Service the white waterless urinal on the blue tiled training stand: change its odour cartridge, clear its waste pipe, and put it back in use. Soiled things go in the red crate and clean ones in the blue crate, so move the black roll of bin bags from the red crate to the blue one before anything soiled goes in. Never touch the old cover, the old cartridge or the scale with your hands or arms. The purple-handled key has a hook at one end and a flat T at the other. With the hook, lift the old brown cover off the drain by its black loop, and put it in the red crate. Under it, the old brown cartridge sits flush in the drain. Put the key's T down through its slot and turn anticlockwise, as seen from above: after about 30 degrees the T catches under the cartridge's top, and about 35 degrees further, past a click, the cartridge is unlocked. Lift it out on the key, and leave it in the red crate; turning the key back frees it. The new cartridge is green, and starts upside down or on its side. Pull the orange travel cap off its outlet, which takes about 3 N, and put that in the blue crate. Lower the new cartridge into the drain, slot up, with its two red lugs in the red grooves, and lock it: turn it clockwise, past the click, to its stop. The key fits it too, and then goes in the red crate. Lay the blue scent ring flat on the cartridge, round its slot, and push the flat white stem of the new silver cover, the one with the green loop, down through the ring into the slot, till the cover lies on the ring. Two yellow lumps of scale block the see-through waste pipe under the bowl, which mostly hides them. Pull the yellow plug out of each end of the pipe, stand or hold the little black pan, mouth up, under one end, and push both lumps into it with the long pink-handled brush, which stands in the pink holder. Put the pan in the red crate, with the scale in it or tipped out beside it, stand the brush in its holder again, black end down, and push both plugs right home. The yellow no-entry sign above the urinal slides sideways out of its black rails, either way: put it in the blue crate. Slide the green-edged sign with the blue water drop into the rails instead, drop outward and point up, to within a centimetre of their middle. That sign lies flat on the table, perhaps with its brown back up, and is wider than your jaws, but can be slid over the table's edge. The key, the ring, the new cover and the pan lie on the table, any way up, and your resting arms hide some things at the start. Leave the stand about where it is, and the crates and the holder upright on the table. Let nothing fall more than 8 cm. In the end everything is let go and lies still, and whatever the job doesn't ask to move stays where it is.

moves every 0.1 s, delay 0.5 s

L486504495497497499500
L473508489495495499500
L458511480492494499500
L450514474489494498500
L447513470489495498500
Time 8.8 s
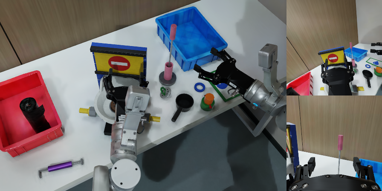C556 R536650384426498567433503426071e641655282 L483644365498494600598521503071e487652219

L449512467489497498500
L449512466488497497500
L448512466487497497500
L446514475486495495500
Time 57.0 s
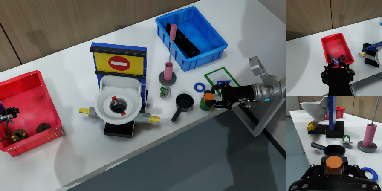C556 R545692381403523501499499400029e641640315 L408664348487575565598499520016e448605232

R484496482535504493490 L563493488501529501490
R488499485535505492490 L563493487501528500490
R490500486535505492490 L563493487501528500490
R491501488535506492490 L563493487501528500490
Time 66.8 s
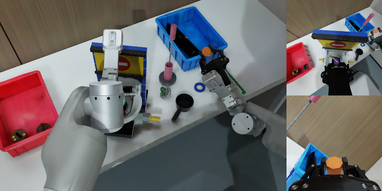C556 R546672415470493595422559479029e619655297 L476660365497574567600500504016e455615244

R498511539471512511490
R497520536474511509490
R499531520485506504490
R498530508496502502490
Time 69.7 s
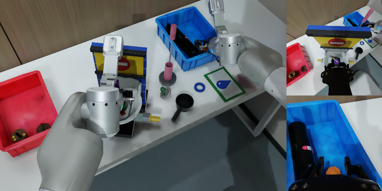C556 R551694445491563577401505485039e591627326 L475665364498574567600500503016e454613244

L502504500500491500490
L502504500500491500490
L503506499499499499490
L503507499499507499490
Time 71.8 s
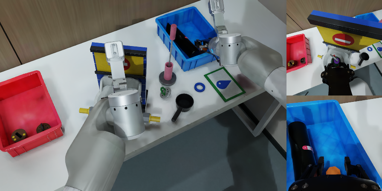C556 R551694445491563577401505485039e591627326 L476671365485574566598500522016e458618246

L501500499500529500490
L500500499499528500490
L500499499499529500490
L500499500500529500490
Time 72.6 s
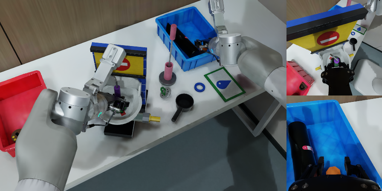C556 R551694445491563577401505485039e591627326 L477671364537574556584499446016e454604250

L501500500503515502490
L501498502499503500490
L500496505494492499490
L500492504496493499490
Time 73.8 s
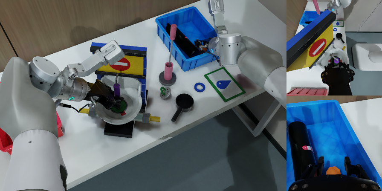C556 R551694445491563577401505485039e591627326 L475666362555575537558499418016e461599263

L500497502
L500497502
L501497502
L501497501
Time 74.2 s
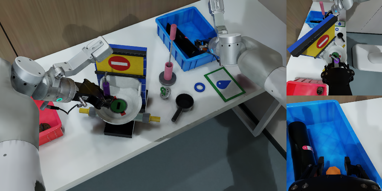C556 R551694445491563577401505485039e591627326 L472662359554575539560499420016e456596258

L501498501
hold
hold
hold
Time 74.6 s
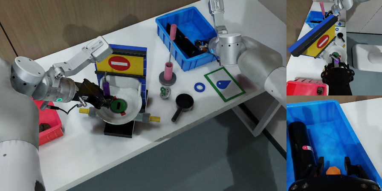C556 R551694445491563577401505485039e591627326 L471661359554574540560499420016e456596258

R500490496 L515496500500496492490
R501480493 L531493500500492484490
R502465488 L548496499497490477490
R502454485 L559497501496488472490
R495452475506497502500 L565499501495487471490
R490455466510493503500 L564502499494486471490
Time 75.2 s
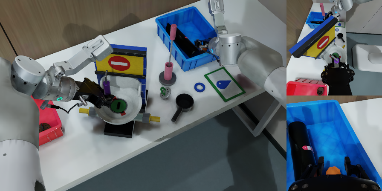C556 R551692444492564576401506484039e592630323 L476658361558569543564495423016e456598256

R485475451515486503500e545540460 L552504497495490476490
R480484444520480503500e562537458 L540507494496493482490
R484494439519478502500 L521505496498496491490
R482490439516478504500 L509504495
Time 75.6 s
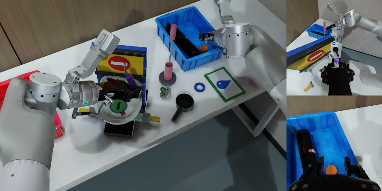C556 R551673436489560579402505482039e600643313 L500655363571545554570465438016e455607250

R485487440515478505500 L501501499
R485486441515477506500 L501501499
R485486442515477506500 L501501499
R485486441514477506500 L501502498
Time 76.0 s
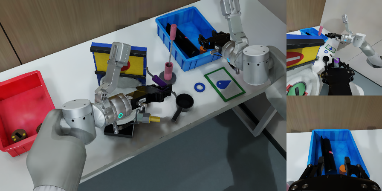C556 R543664414462535585410507457039e619653298 L512656362574532559566448446016e456615246

R483488441514477506496 L501501499
R482490442515477506500
R477501446517478506500
R473512451519480507500
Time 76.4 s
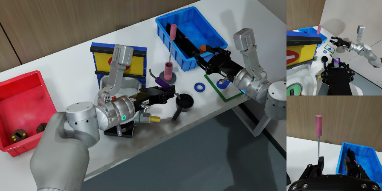C556 R536657392435514575426512434039e636655289 L512656362574532559566448446016e456616246

R475521469515486505500
R478522486511493504500
R487512497506497502500
R495504501
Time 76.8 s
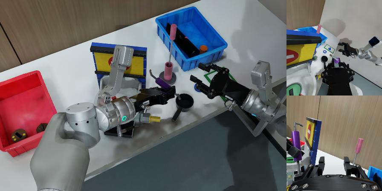C556 R528652368413490549450524417036e645653285 L513656362574532559566448446016e456616246

R500498502
hold
hold
R495497503
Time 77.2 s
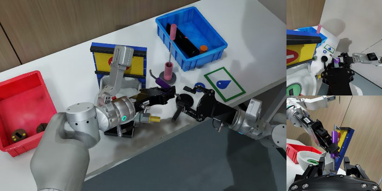C556 R519660358408479534461537416036e641654287 L513656362574532559566448446016e456616246

R491496505
R485495506499501501500
R482494507
R484494507499500501500
R488495506
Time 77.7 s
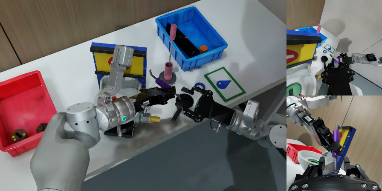C556 R519659359408478534461537416036e639655288 L513656362574532559566448446016e456616246

R494498503499500501465
R497499500499500501465
R499500499500500500477
R500499501500501500485
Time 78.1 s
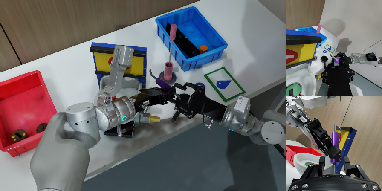C556 R513657362409478534460536416036e635655290 L513656362574532559566448446016e456616246

R500499501500501500485
R500500500500500500485
hold
hold
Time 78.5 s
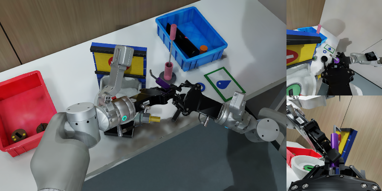C556 R511657362409478534460535415016e633655291 L513656362574532559566448446016e456616246

hold
hold
L500501499500500500518
L500501499500500500518
L500500500500500500515
L500500500
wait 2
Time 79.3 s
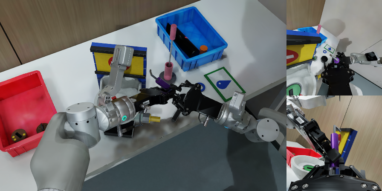C556 R511657362409478534460535416016e633655291 L513656362574532559566448446017e456616246

hold
L492497494
L485494488
L472488479499503507500
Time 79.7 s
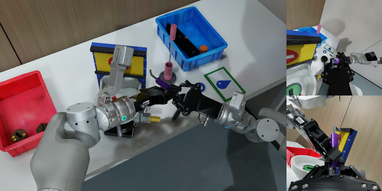C556 R511657362409478534460535416016e633655291 L513656362574532559566448446033e455615245

L466482473498506512500
R491496494503493493490 L458474473498508519500
R483493487506487486490 L458474471497510524500
R476492483512481480490 L457469472498510525500
R471499477517477475490 L458470471498511525500
R469489479515474475490 L466475478499508519500
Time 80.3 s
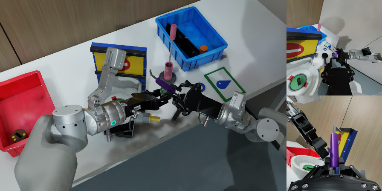C556 R511657362409478534460535415016e634655293 L504652354574539555567452443033e452609240

R468479479511471476490 L476480485499506514500
R475470488505477484490 L488491492499503507500
R481467494500483489490 L497495500
R490483498499491494490 L499500500
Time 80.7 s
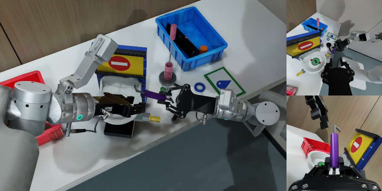C556 R500658352400509501504556417016e631648307 L485642339561568540570476433033e446594235

R495491502
hold
hold
hold
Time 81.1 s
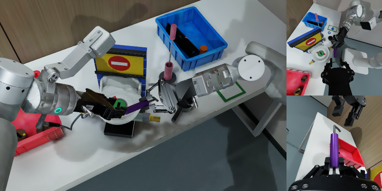C556 R492649346409532472541554427016e622640321 L480638336556574537569482430033e445588233

L503503502
L505506504
L510512506
L513515508
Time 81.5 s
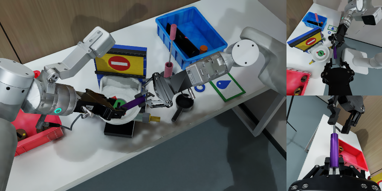C556 R491648347410532471542554427016e619637324 L480638336556574537569482430033e446588233

L512513507500502500500
L509510505
L504506503500500500467
L502504501500500500467
L502502500500500500479
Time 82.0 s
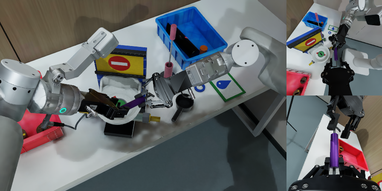C556 R491648346410532471542554427016e619637324 L483642339556574537570482430033e446589235

L501501500500500500485
L501501500500500500485
L501501500500500500485
hold
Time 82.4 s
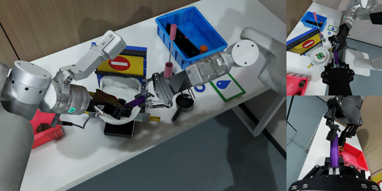C556 R491648347410532472542554427016e619637324 L485644340557574537569482430016e446591237

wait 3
R500500500500500500519
R500500500500500500519
R500500500500500500515
R500501501500500500505
hold
R500502502
hold
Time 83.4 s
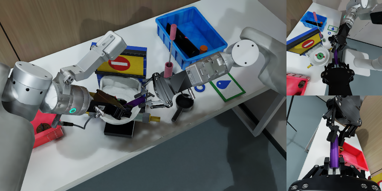C556 R491647346410532471542554427030e619637324 L485644340556574537569483430016e446591237

R516495506
R532489510
R524493511 L486505504502494498490
R508499504 L472511508504488496490
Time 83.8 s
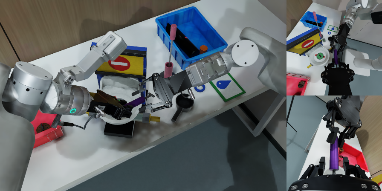C556 R491648346410532471542554427034e620637324 L485644340557574537569482430016e446591237

R509510507509499495500 L453519512504480494490
R518521515518497491500 L445522515504475493490
R527528526527496487509 L442525516502473495490
R533535532532495483509 L443526516500473496490
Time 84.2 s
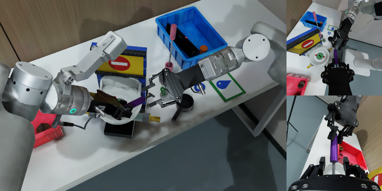C556 R499645349410532471542554427034e624636325 L484644341557573539570483431016e446592235

R537535537533494482510 L445525517498472497490
R538534540533493482506 L446525518497472498490
R539533541532494482507 L449524520497473499490
R538532541532494483505 L448525520497473500490
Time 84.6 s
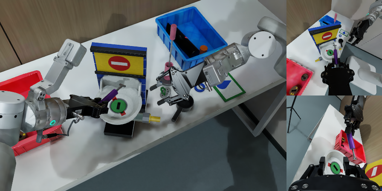C556 R507655357418553480555566449039e629631328 L460653349542565563590479461016e446598231

R537534538532493483506 L450526520498474502490
R536535534533493482500 L450528519498475505490
R532536526533493482500 L453531518499477510490e518523528
R529539519532494483500 L455533517499479513490e523524533
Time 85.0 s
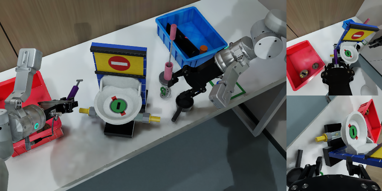C556 R523670374437577507576564488048e635626331 L437663357514567573597477502016e448604234

R524541511532494484500 L471542512499485510490
R522541507532493483500 L482545508500490507490
R516535501524494487500 L492544502499495503490
R511529499517496490500 L498540499
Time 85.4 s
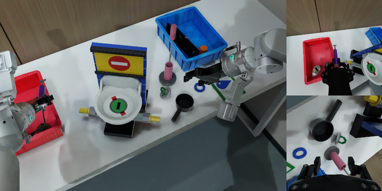C556 R536682389453579539588542520052e639624330 L417672364484568572593487533016e453610243

R507516500509498495500 L499525499
R503508497 L500514498
L499505499500500501514
R501502500 L498503499500500501512
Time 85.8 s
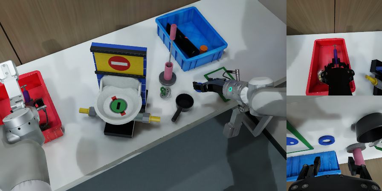C556 R545697395465561571591505540052e641628327 L408691368466565567588497548016e463618256

R501502500 L498502499500500500509
R502502500
L498499499
L498498500
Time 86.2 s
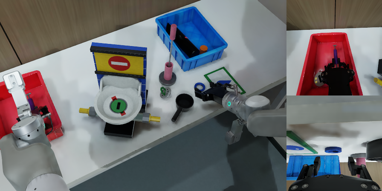C556 R546699394466558574591501541052e640629326 L408696368466566567588497548017e468620261

L498499499
L498500499
hold
hold
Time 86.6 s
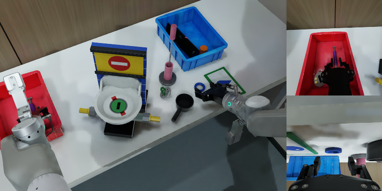C556 R546700394466558574591501541052e640629326 L408696368466566567588497548026e468620261

hold
hold
R498502504
R496505507
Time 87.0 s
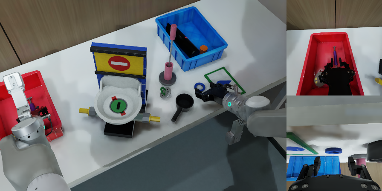C556 R546700394466558574591501541052e640629326 L408697368465566567588497548026e468620261

R492508511
R491509514
R493507512
R494505509
R495501505500500500473
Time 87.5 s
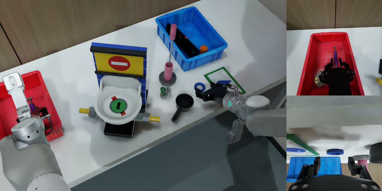C556 R546702396466559574591500541052e638630326 L408696368466566567588497548026e468620261

R497500501500500500473
R498500499499500500482
R497500499499500500489
R497500499500500500489
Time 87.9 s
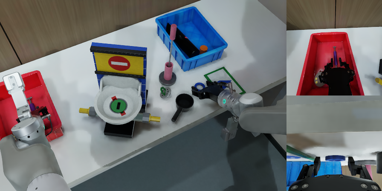C556 R544705401466558574591500541048e635631327 L408696368466566567588497548026e468620261

R498500499500500500489
hold
hold
hold
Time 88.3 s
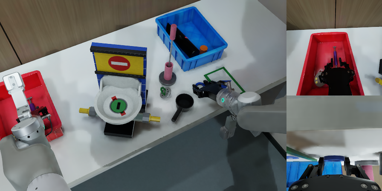C556 R544705401467559574591500541037e634631327 L408696368466566567588497548026e468620261

hold
R499488499 L502489496
R499477499 L504478493
R487464493497501503490 L504462486
R474459485494503505490 L507451483
R460458475493501507490 L513448473501503500500
R453463468493500507490 L518452463502507501500
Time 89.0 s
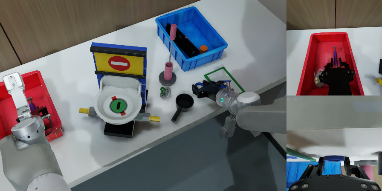C556 R544703400467560573591500541037e634630327 L409693368465565567588498548026e464619256

R453464465494498506490 L522465450502511502500
R453464464495496507490 L525474444502513502500
R456463465497495507490 L527479440502514502500
R457463464498494506490 L528478441502514502500e498470433
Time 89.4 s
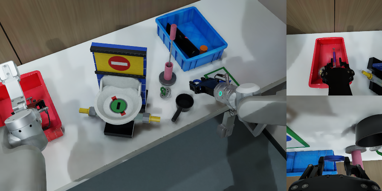C556 R535691393466564569592508538037e632629329 L413676362467565568589497546026e455615240

R456463464498493505490 L527479441502514503500e504464437
R455464464499492505490 L527480441502514503500
R452468468501492504490 L521485451500511502500
R448473470503491502490 L514489463499507502500
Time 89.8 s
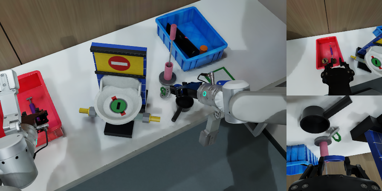C556 R517678378458566562590518541037e624629330 L424662342479561577596497528026e448606214

R447495489510490496490 L508496481500503501500
R447513508517490491490 L502501492
R462521514515493491490 L501503497
R474518514511495493490 L500502498
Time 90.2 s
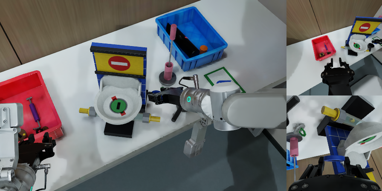C556 R496663361447564555583524551037e609628330 L436652319494557582600500508026e450591192

R489511511506498496490 L500502498
R497502504
R499498502
R499498501
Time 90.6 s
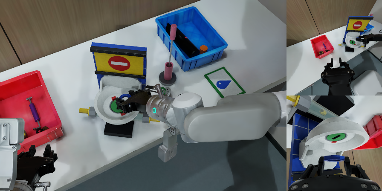C556 R477668363446559560577505564037e595625329 L437651316495557582600501506026e451586188

R499498501
R499498501
hold
hold
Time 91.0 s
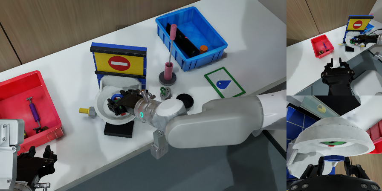C556 R476670364447558562576501565037e590624328 L437652316495557582600500506026e451586187

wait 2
R500505500
R501510500
R502512499
R501512499
R501507499500500499514
R501504498500500499512
R501502499500500499509
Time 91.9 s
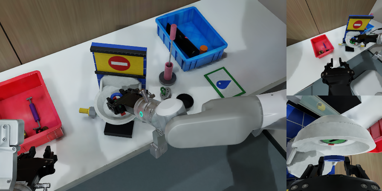C556 R475671365446557562576501565037e590624327 L437652316495557582600500506026e451586187

R501502499
R501502499
R501502499
R501502500
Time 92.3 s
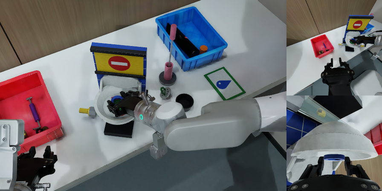C556 R475673365447558562576500565046e590624327 L437652316495557582600500506026e451586187

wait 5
R502490498
R503479496
R507464495501498502500
R512456493502497503500
R530467497508494504507
R545480499513490506507
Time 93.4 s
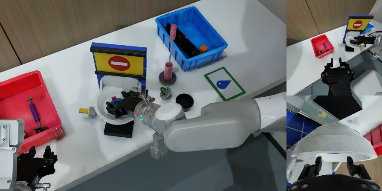C556 R477672364448559562576499565048e592624328 L437652316495557582600500506026e451586187

R551508513512492500508
R546524523510494495505
R538532530505493491505
R535539532501491488500
